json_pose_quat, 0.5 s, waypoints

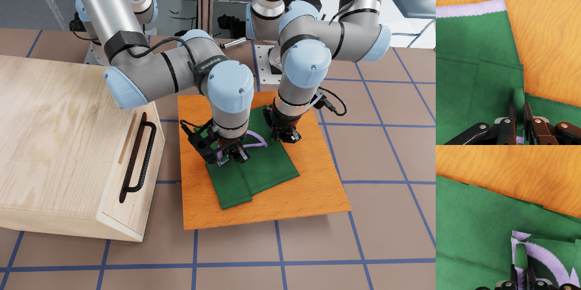R 516 91 135, -8 11 -99, -79 -62 0, 12. L 452 236 133, -9 11 -99, 83 56 -1, 11. Camera 809 14 713, -48 6 -87, 2 100 6
{"right": {"position": [0.516, 0.091, 0.135], "rotation": [0.032, -0.897, 0.437, 0.061], "gripper": 0.012}, "left": {"position": [0.452, 0.236, 0.133], "rotation": [0.065, -0.466, -0.882, -0.031], "gripper": 0.011}}

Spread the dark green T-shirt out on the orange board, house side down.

{"right": {"position": [0.532, 0.146, 0.150], "rotation": [0.034, -0.826, 0.560, 0.051], "gripper": 0.000}, "left": {"position": [0.508, 0.305, 0.148], "rotation": [0.052, -0.586, -0.808, -0.039], "gripper": 0.000}}
